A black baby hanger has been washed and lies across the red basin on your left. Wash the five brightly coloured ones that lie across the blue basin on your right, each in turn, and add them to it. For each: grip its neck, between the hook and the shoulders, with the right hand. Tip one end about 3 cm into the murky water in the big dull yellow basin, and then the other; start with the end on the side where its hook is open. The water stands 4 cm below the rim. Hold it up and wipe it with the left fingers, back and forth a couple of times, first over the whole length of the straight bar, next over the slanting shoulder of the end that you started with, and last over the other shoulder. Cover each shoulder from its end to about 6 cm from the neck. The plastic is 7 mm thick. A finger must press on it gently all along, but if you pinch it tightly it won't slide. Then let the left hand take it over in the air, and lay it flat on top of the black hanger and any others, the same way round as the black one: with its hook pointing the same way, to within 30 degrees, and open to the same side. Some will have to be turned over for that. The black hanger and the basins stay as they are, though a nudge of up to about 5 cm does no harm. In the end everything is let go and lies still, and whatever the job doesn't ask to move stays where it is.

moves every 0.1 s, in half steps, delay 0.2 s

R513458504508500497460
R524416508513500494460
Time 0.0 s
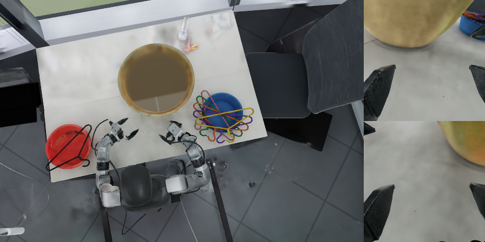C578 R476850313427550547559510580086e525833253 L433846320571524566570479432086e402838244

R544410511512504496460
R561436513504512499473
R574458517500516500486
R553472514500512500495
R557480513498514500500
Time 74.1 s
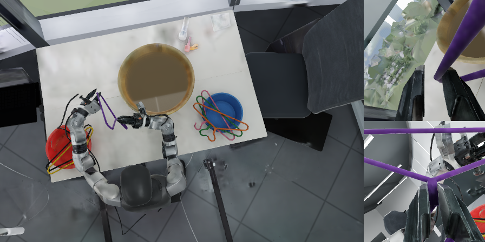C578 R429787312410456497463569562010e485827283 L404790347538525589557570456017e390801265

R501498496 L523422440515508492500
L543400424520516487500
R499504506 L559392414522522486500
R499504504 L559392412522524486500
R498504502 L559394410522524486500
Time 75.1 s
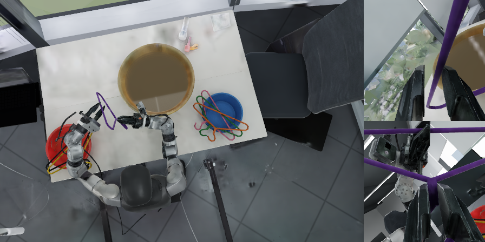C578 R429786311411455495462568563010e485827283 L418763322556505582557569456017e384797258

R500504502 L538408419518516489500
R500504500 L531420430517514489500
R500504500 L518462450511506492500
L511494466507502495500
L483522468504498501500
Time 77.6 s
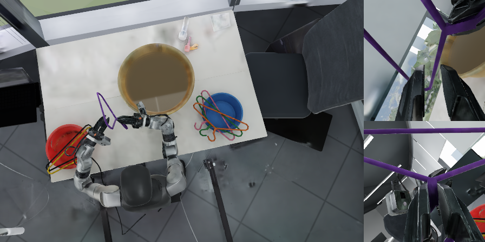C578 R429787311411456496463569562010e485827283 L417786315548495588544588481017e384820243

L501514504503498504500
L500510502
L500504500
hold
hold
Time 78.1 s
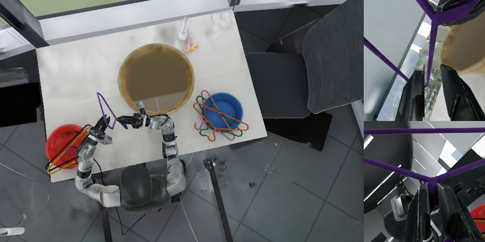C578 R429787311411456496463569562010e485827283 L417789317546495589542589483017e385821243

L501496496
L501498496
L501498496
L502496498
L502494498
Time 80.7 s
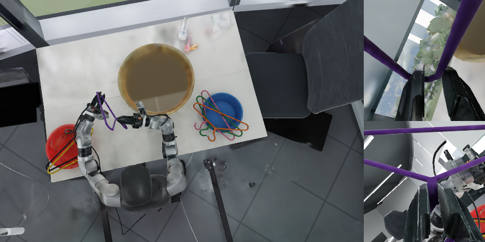C578 R429787311410456496463569562010e485827283 L407796345538500592541590483017e390814260

R501498506 L541458451508510497500
R499500504 L546458444508510497500
L552456433508510497500
L541462451508508497500
L539464451508508497500
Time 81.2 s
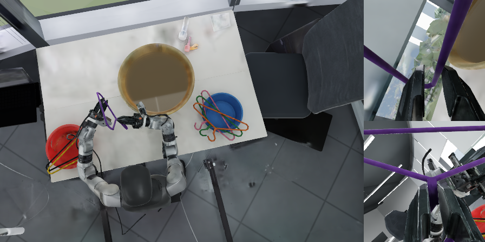C578 R429787311411455495462569562010e486827283 L413792336541498591541590483017e388817255

L540464445506508499500
L535468452506508499500
L503490495504502499500
L473508535502496500500
L466512542500494500500
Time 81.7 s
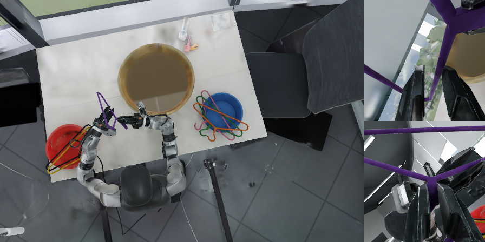C578 R429786311411455496462569562010e485827283 L421787326546496589541590483017e386818252

R501500496 L456516552498488500500
R501500496 L451520558498486500500
L444524568498486500500
L455518550500490500500
L457518549500490500500
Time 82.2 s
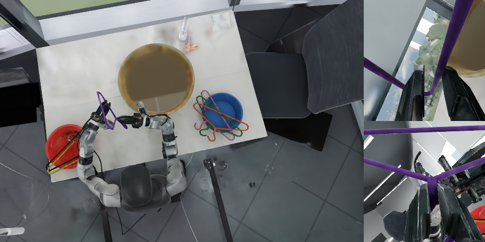C578 R429787311411455496463569562010e485827283 L415791335543498590541590483018e388817255

L454518554500490502500
L461512547500490502500
L490498504500496500500
L523476464504502499500
L528470459506504499500
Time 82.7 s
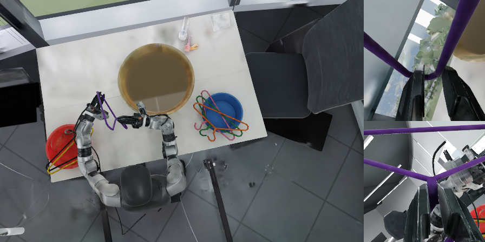C578 R429787311410456496463569562010e485827283 L407796345538500592541590483017e390814260

R501496504 L541460451508510497500
R501498504 L546458446508510497500
L552456435508512497500
L539464453508508497500
L535466454508508497500
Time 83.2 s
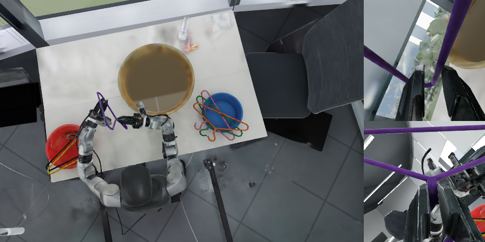C578 R429787311411455495462569562010e485827283 L413792336541499591541590483017e388817255

L540464447508508497500
L535468454506508499500
L520490471504504499500
L506510487e504518489
L489512469496508488500e502524473
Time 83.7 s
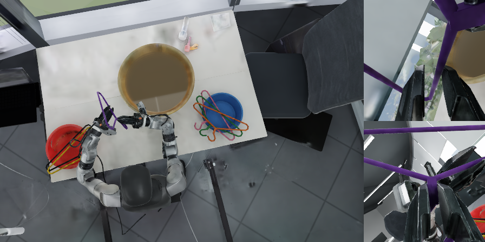C578 R429787311411455496463569562010e486827283 L421787326546495589541590483017e386818251

L478508451490516477500
L489480443487522470500
L508456448487524468500
L519448456484524466500
L522452458483524466500
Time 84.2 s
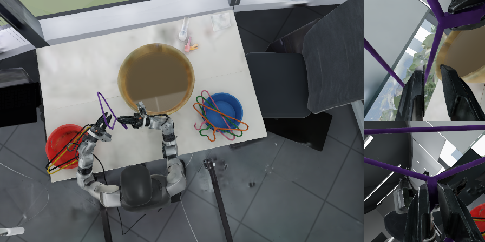C578 R429787311410456496463569562010e486827283 L419787318552494585551582475017e386822246

L524458458480524465500
L525462455479526467500
L527466455479526467500
L529468455479526467500
L541476491478524465500
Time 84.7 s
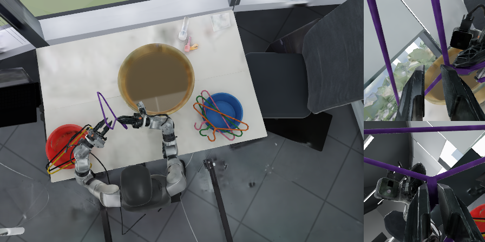C578 R429787311411455496463569562010e486827283 L423776309564488576564563457017e386819250

L553482528478524465500
L540498534482516478500
L513508528487508492500
L493504521494502499500
L498472500
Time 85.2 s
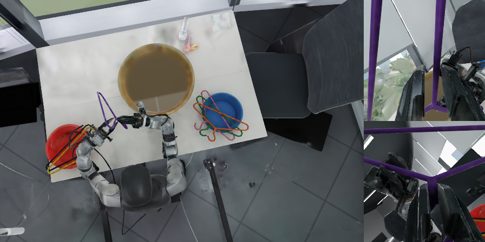C578 R429787311411456496463569562010e486827283 L430769309571481568568543441017e389816258

L503444481500502498500
R499502496 L506414463
R499502496 L507400454503500495500
L508406458
L507424468497500494500
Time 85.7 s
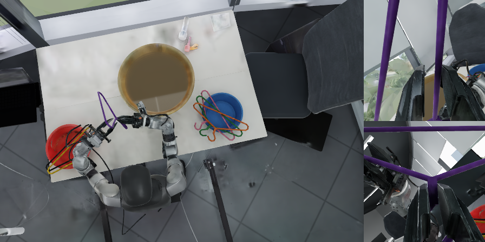C578 R429787311411455496463569562010e486827283 L432758304573481565566544439017e389809261

L498488502491498495500
L489544530489498498500
L487550534494498499500
R502494500 L491552534
R502494498 L490560538498496502500
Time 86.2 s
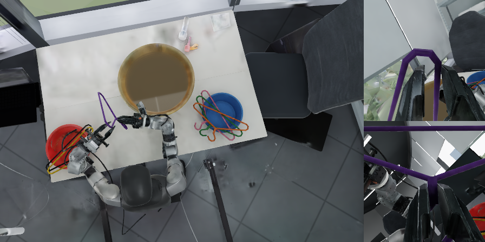C578 R429788311410457496464570562010e486827283 L432751301573480565567543439017e389801263

R502496500 L487578547494494503500
R500496498 L491554534
R500496498 L492554536
L488562540
L488558538496496501500
